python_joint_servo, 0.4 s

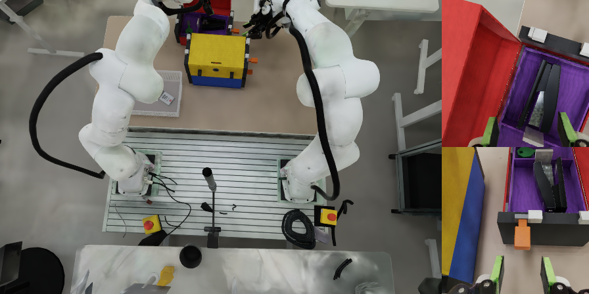R joints 26 20 -14 -107 66 123 -110, 622 -105 121, 6 77 -64, 100 -8 -1, 40. L joints -44 32 27 -77 -27 121 64, 698 63 172, 18 -25 -95, -95 -31 -10, 62. Camera -173 -29 1164, 22 1 -98, 4 -100 0
right.servo_j([0.455, 0.356, -0.239, -1.867, 1.153, 2.143, -1.918])
right.gripper.move(0.040)
left.servo_j([-0.760, 0.563, 0.478, -1.346, -0.472, 2.106, 1.112])
left.gripper.move(0.062)

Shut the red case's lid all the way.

right.servo_j([0.454, 0.364, -0.234, -1.859, 1.159, 2.147, -1.917])
right.gripper.move(0.039)
left.servo_j([-0.859, 0.460, 0.548, -1.518, -0.471, 2.321, 0.879])
left.gripper.move(0.055)
